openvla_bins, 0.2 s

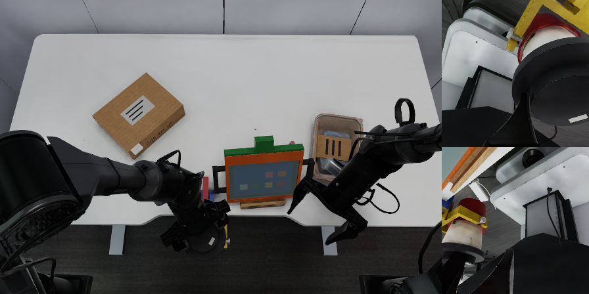R 189 158 710, -40 71 58, 77 61 -20, 90. L -39 190 732, 15 58 80, 87 -46 17, 65. Camera 857, -1 -39 -92

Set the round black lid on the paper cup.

128 128 128 128 128 128 231 129 128 127 128 129 128 161
